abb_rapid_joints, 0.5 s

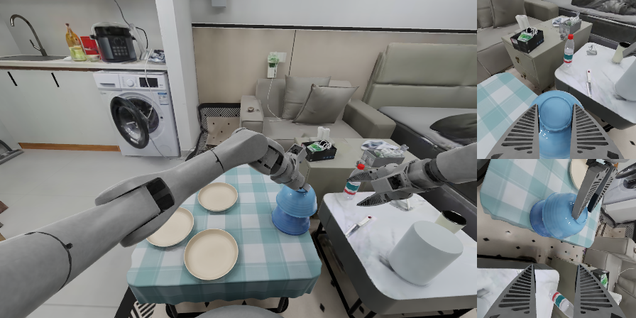R joints -75 -79 26 -106 -9 9 56, 545 -402 257, 57 21 -79, 75 27 61, 78. L joints -6 5 59 -79 -63 59 19, 624 -233 218, 48 -53 -70, -74 -67 0, 63. Base. Camera 44 21 713, 84 -1 -55, 0 -100 2
T_ROB_R: MoveAbsJ [-75.2,-78.5,25.9,-106.1,-9.4,8.8,55.5], vmax, fine, tool0;
T_ROB_R: g_MoveTo 78.1;
T_ROB_L: MoveAbsJ [-5.9,5.0,58.6,-78.7,-63.1,58.9,19.1], vmax, fine, tool0;
T_ROB_L: g_MoveTo 62.6;
Set_base [0.0,0.0,0.0];

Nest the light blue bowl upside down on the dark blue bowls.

T_ROB_R: MoveAbsJ [-74.8,-78.5,25.8,-106.1,-9.4,8.8,55.5], vmax, fine, tool0;
T_ROB_R: g_MoveTo 79.9;
T_ROB_L: MoveAbsJ [-5.3,5.1,59.9,-77.7,-61.4,56.8,17.8], vmax, fine, tool0;
T_ROB_L: g_MoveTo 21.2;
